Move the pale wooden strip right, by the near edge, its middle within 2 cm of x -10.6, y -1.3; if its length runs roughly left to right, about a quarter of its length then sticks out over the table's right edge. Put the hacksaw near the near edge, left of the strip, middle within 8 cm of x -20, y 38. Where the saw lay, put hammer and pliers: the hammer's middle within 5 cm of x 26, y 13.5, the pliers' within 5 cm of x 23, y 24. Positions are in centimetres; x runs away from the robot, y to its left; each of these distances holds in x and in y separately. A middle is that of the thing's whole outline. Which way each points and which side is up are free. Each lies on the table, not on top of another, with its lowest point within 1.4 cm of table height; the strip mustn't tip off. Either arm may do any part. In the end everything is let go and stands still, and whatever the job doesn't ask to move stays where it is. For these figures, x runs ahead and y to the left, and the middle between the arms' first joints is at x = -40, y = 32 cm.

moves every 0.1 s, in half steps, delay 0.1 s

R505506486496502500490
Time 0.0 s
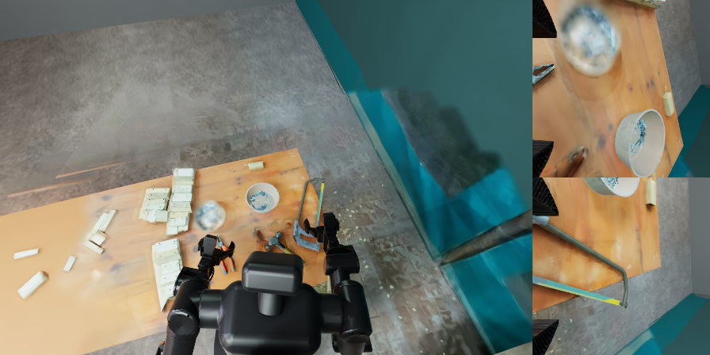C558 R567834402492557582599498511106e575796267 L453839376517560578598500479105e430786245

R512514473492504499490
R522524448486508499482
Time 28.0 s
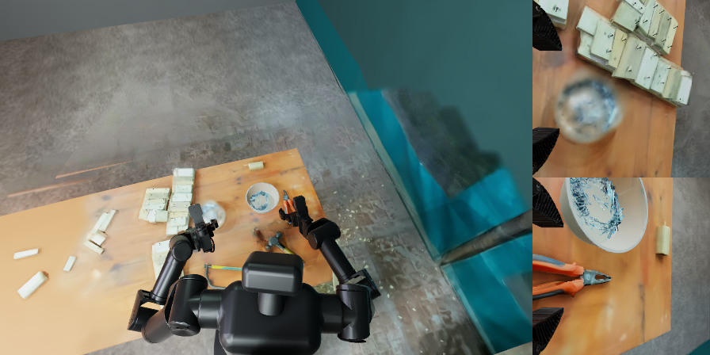C558 R534847419474565571594500534085e590789302 L431824386478580556593499537085e406786281

R469498367492456495489
R471508367494456496485
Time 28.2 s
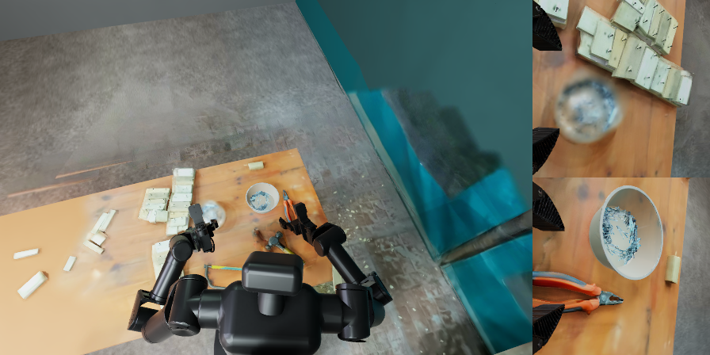C558 R531846406464567565588500548078e598786297 L431824386478580556593499537085e406786281

R471516365494456496490
R476528380494462496486
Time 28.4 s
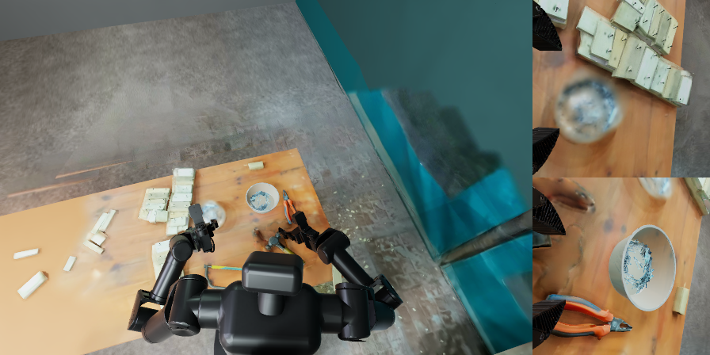C558 R528846393456569557579500561070e605783293 L431824386478580556593499537085e406786281

R476534396494466496490
R484536426496478498493
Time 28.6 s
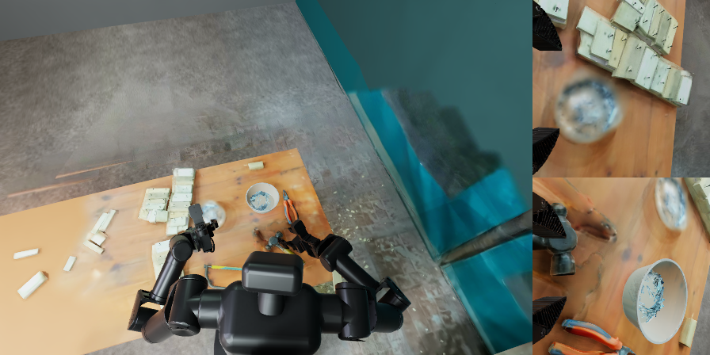C558 R526849382450571550570500571063e610780290 L431824386478580556593499537085e406786281

R490532453498486498500
R496520476498494498500
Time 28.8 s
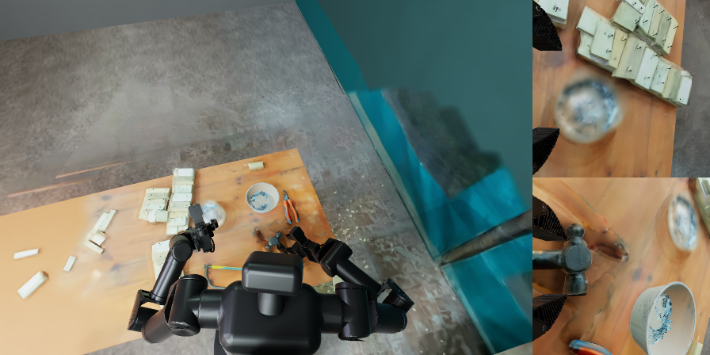C558 R524852376447571546565500576059e611778288 L431824386478580556593499537085e406786281

R501510490
hold
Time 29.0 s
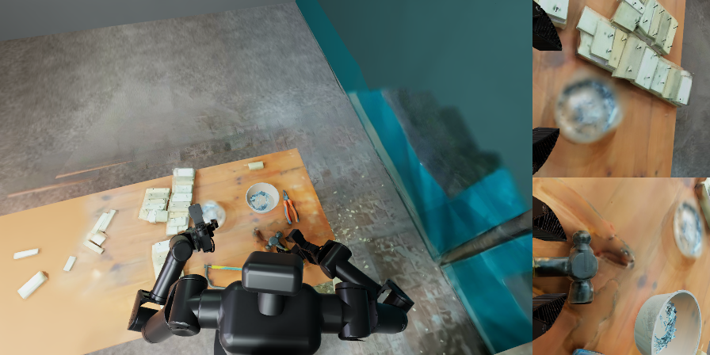C558 R524854374447572545564500577059e612778288 L431824386478580556593499537085e406786281

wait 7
R500510500
R498520502
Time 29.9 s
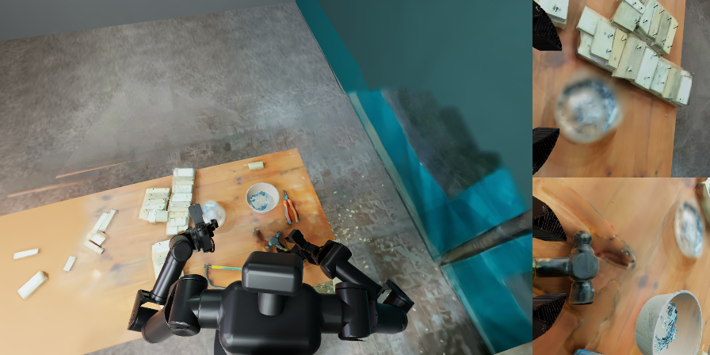C558 R524854374447572544564500577059e611778288 L431824386478580556593499537085e406786281

R494524502
R490522503
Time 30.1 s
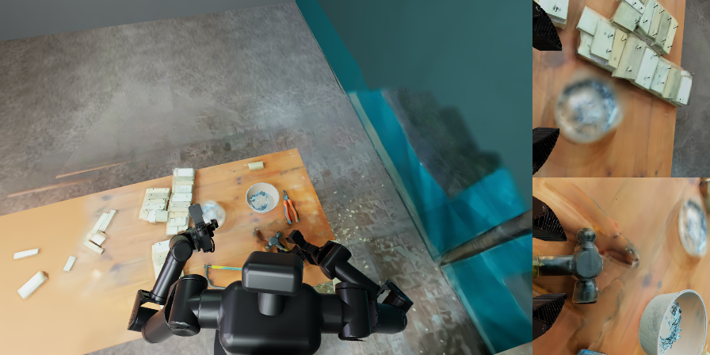C558 R524857374447572544564500577059e611779288 L431824386478580556593499537085e406786281

R492520505
R491516507
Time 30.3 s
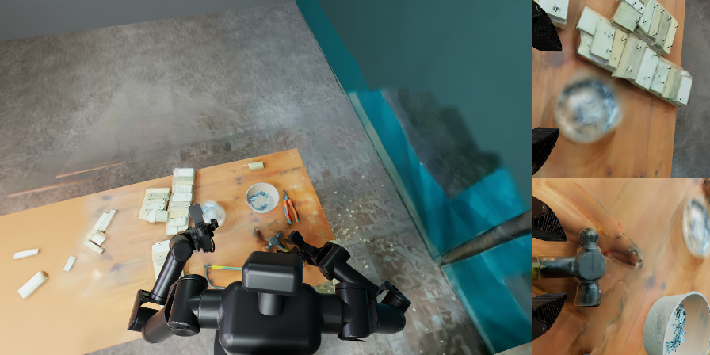C558 R524859374447573544564500577059e610780288 L431824386478580556593499537085e406786281

R491514507
R491512507
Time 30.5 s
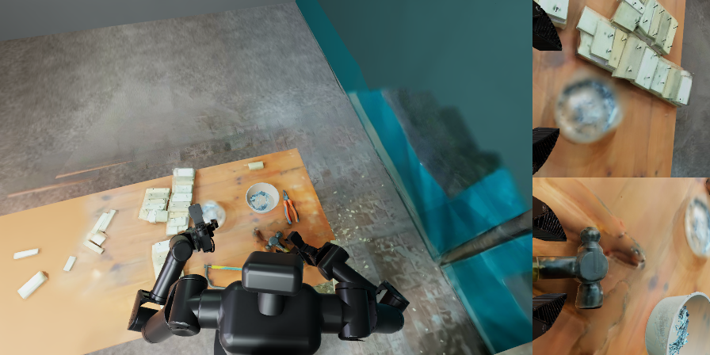C558 R523861374447573544564500577059e609781288 L431824386478580556593499537085e406786281

R494506505502498502460
R496502506502498502460
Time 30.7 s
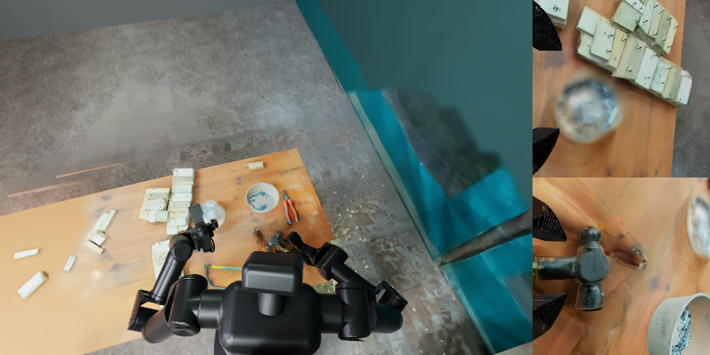C558 R523863375447572544564500577055e608781289 L431824386478580556593499537085e406786281

R498498504500500500460
R498496504500500500468
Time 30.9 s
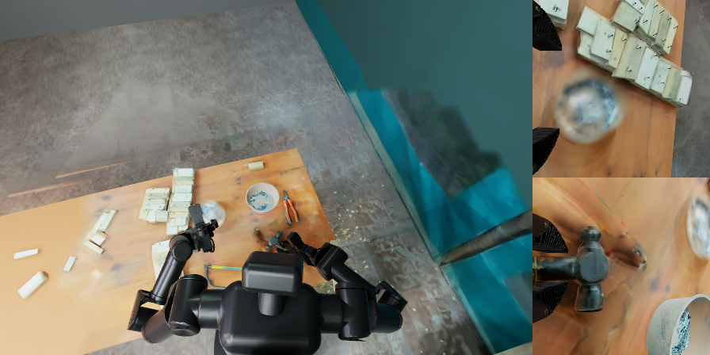C558 R523863375447572544563500577030e608781289 L431824386478580556593499537085e406786281

R496496504500500502473
R498496504502500502473
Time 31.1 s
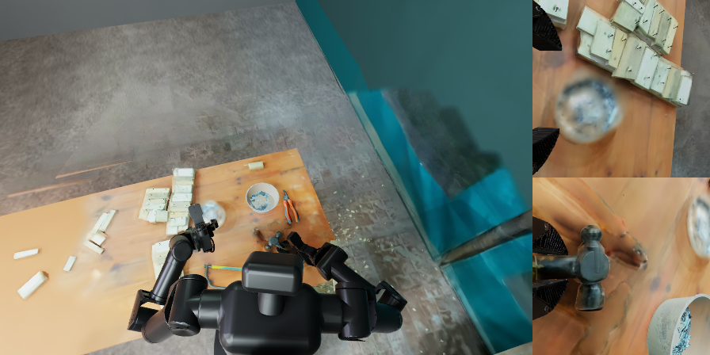C558 R523863375447572544564500577028e608781289 L431824386478580556593499537085e406786281

R498476504502500500473
R498458502
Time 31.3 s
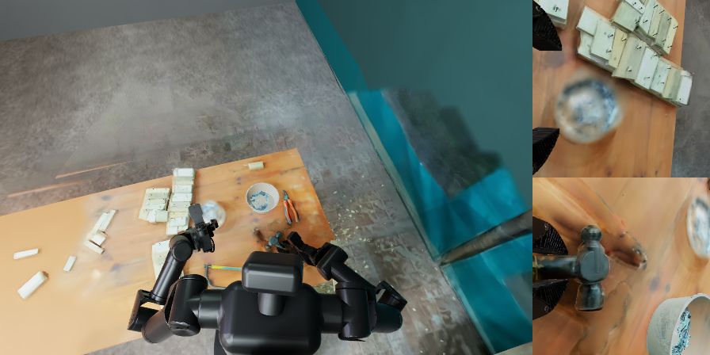C558 R523863375447573544564500577028e608781289 L431824386478580556593499537085e406786281

R496442506
R497438510
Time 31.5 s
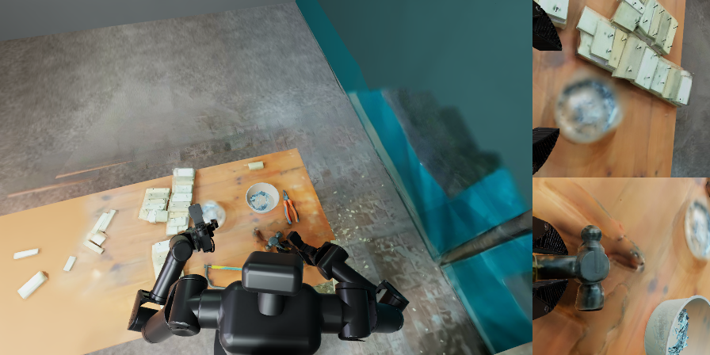C558 R522859374447573543563500577028e609780289 L431824386478580556593499537085e406786281

R499458510
R499478512
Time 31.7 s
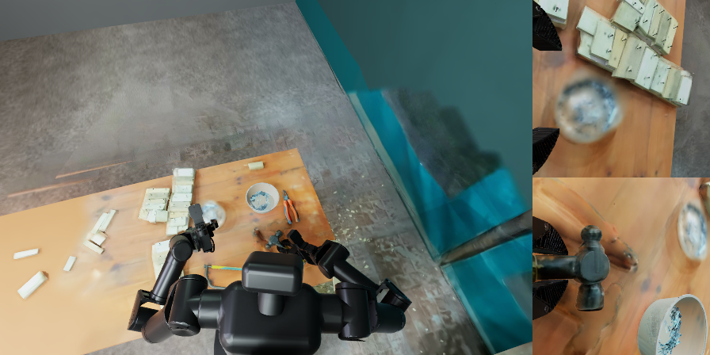C558 R522855374447573543563500577028e610779289 L431824386478580556593499537085e406786281

R501492508
R500494506
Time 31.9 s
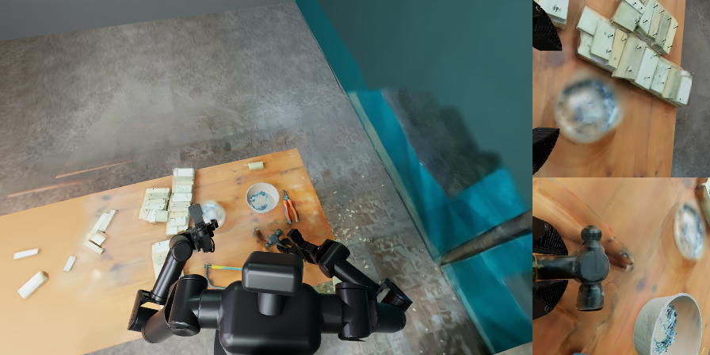C558 R522854374447573544563500577028e611779289 L431824386478580556593499537085e406786281

R500494506
R500492506
R500494506
R500494506
R500496504
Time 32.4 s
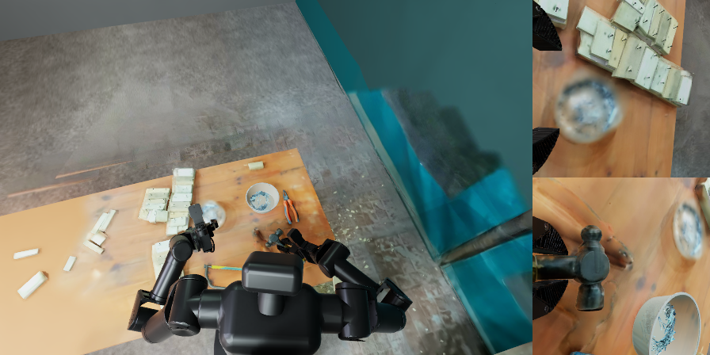C558 R522853375447572544563500577028e611779289 L431824386478580556593499537085e406786281

hold
hold
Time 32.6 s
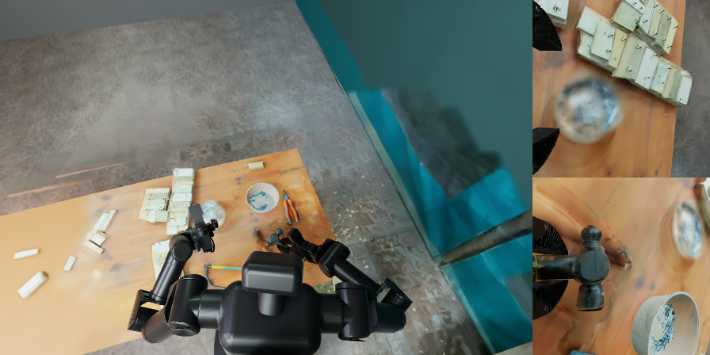C558 R522853375447572544564500577028e611779289 L431824386478580556593499537085e406786281

hold
R505490514500504500490
R512482527500508500490
R527474558500518500490
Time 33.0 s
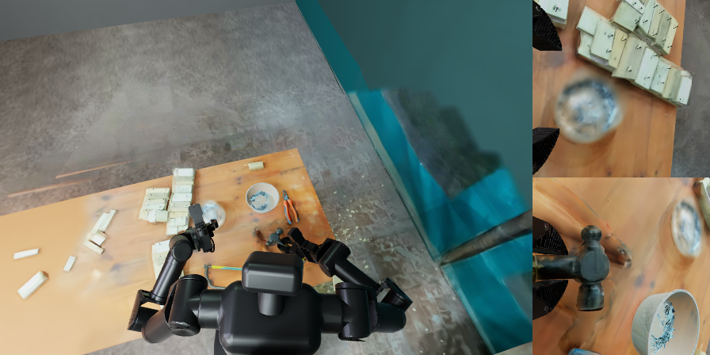C558 R523852376448572545565500576028e610779290 L431824386478580556593499537085e406786281

R536470579500524502490
R549474608502530500490
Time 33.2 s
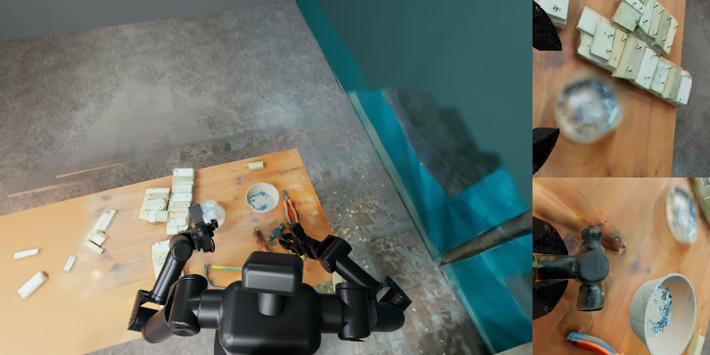C558 R526850382450572548570500572028e609780291 L431824386478580556593499537085e406786281

R556482621500536500490
R558488625500538500490
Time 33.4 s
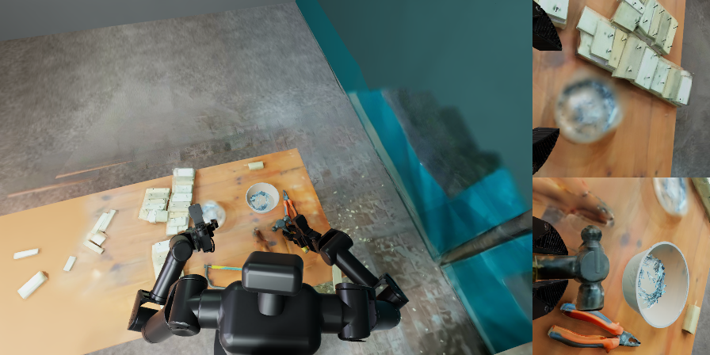C558 R531848393456572554577500563028e607781295 L431824386478580556593499537085e406786281

R558490625500538500490
R558496625500538500490
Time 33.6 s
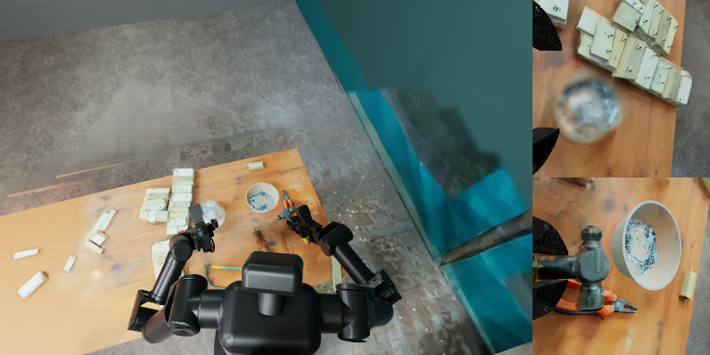C558 R537847406464572559585500552028e602783300 L431824386478580556593499537085e406786281

R556500625500538502490e431512563
R558506623500538500490e426506568
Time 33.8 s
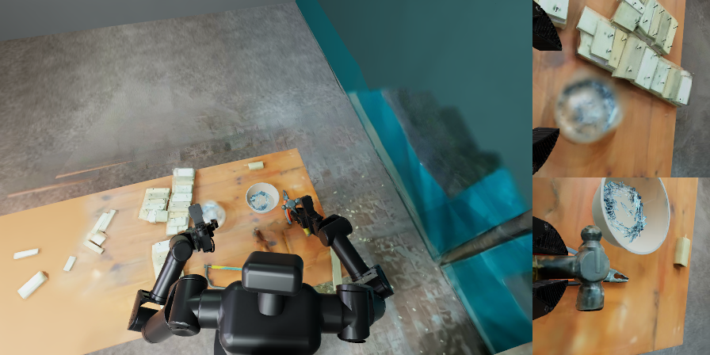C558 R543846418472572563591500541028e596784305 L431824386478580556593499537085e406786281

R558510623500538500490
R551528613500534502490
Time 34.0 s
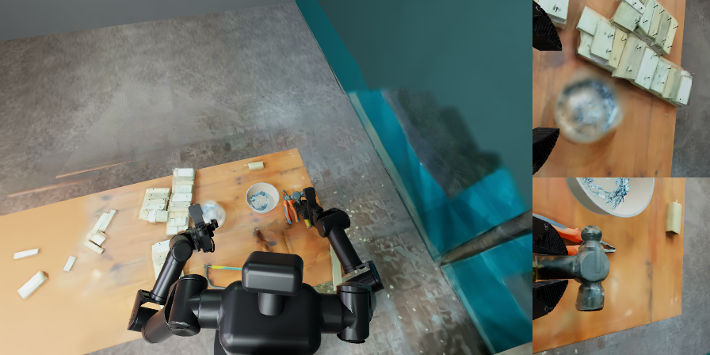C558 R549847430481572567596499528028e589784312 L431824386478580556593499537085e406786281

R544542604500530502490
R527560560498518500490
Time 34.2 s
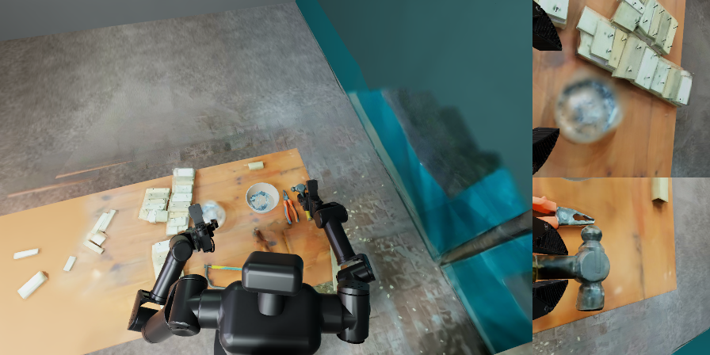C558 R555850442489571569599500516028e582782320 L431824386478580556593499537085e406786281

R510566525498508500490
R500556502
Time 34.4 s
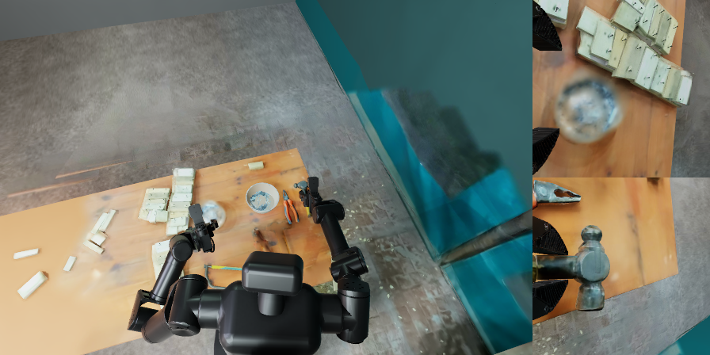C558 R558856448493571570599500511028e577780325 L431824386478580556593499537085e406786281

R496542496
R496518502500500500531
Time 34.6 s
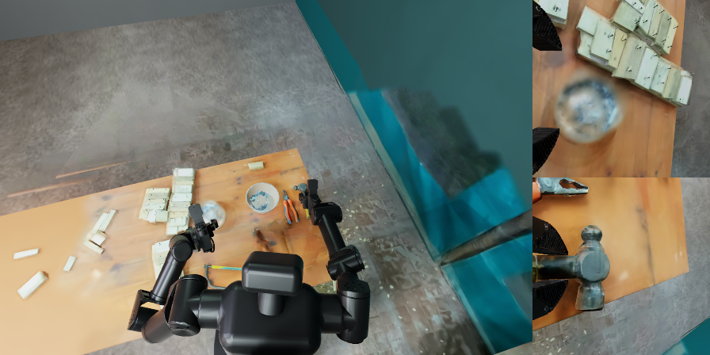C558 R558861447493572569600500510028e574779327 L431824386478580556593499537085e406786281

R496508502500500500531
R496504498498498500528e507492507
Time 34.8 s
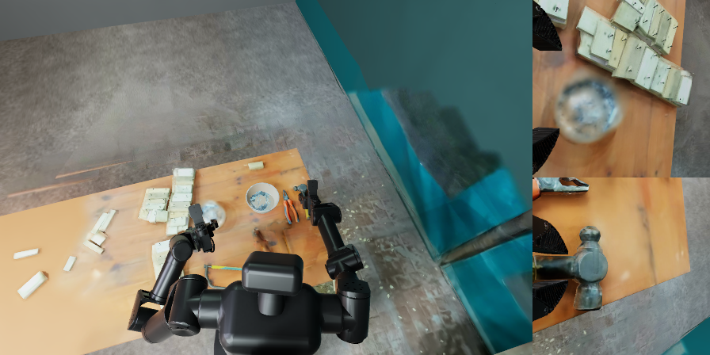C558 R558862448493571570600500510037e573779328 L431824386478580556593499537085e406786281

R497512490496498500513e508494505
R507514491
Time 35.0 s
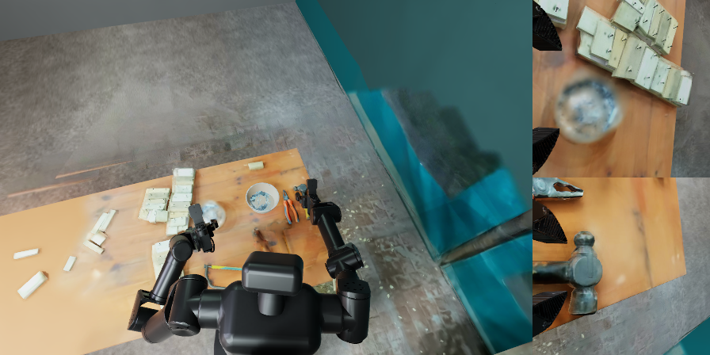C558 R556861449492571570599501510055e574778329 L431824386478580556593499537085e406786281

R503514490
R497510492
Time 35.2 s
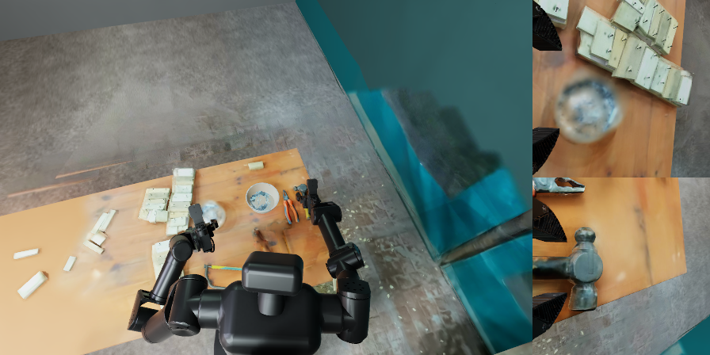C558 R558861449493571570599500510057e574778329 L431824386478580556593499537085e406786281

R496508494
R498506496
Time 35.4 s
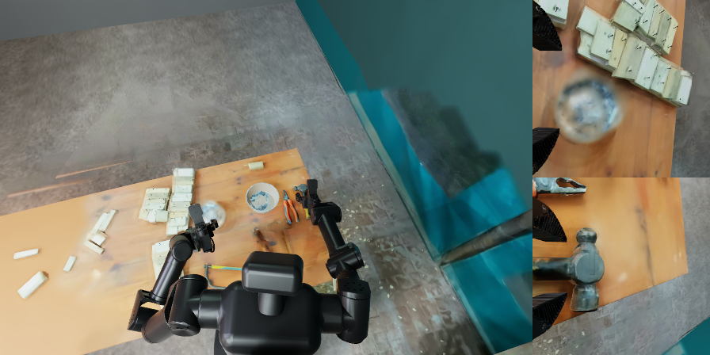C558 R557862448493571570599500510057e574778329 L431824386478580556593499537085e406786281

R502504496
hold
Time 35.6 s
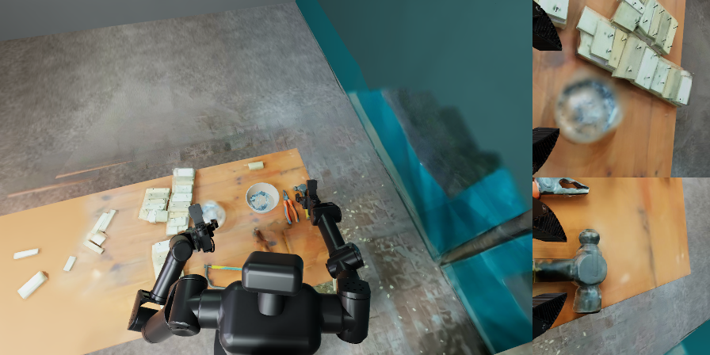C558 R557862448492572569599500511057e574778329 L431824386478580556593499537085e406786281

hold
hold
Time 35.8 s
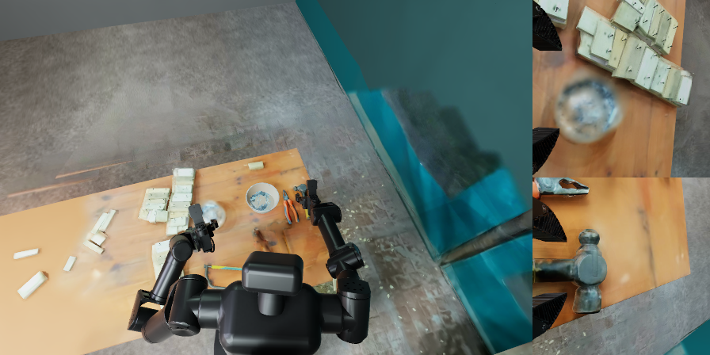C558 R557862448492572569599500511057e574778329 L431824386478580556593499537085e406786281

hold
R500486500
R500470498
R501442490
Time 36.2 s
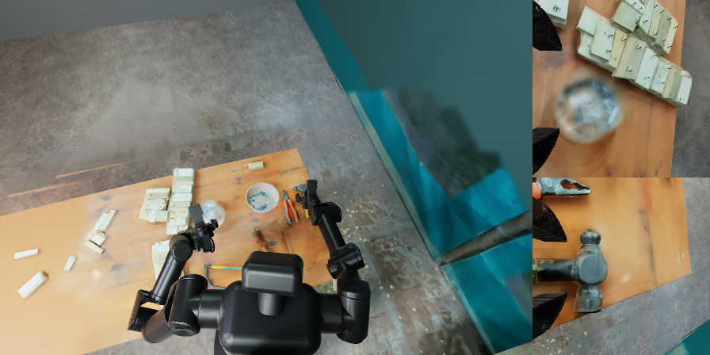C558 R557861447493572569599500511057e575778328 L431824386478580556593499537085e406786281

R504424480
R505422464
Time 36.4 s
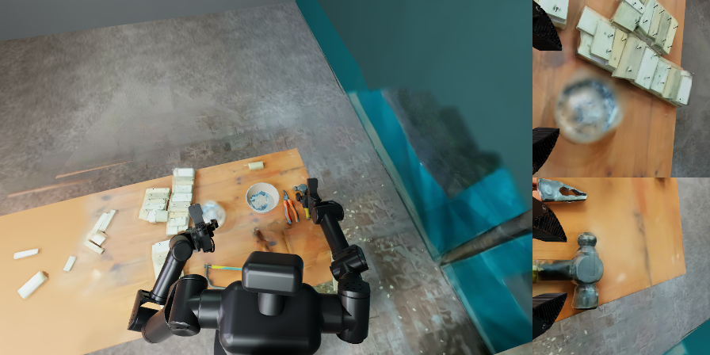C558 R557855446493573568599500510057e579780325 L431824386478580556593499537085e406786281

R504428452
R506454452
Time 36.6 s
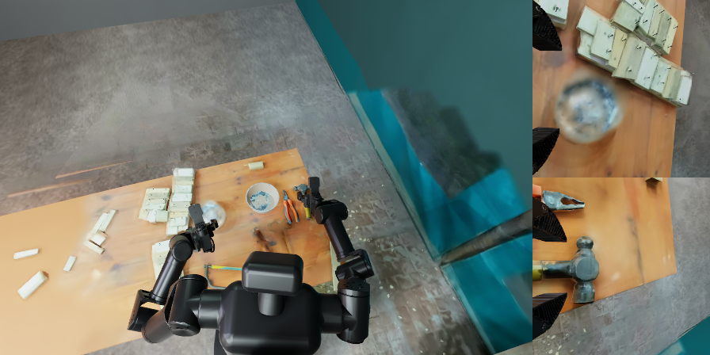C558 R558848442493572569599500510057e583781321 L431824386478580556593499537085e406786281

R505470464
R504488480
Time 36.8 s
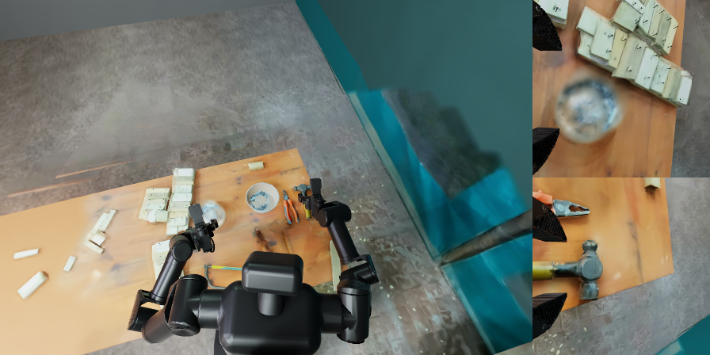C558 R558843437493572569599500511057e587783317 L431824386478580556593499537085e406786281

R502496494
hold
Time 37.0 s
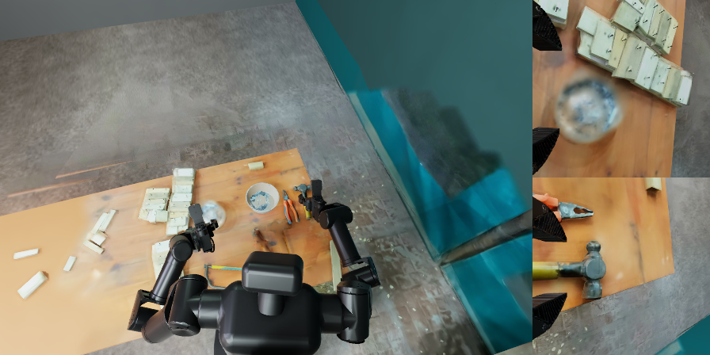C558 R558843436492572569599500511057e588784315 L431824386478580556593499537085e406786281

hold
hold
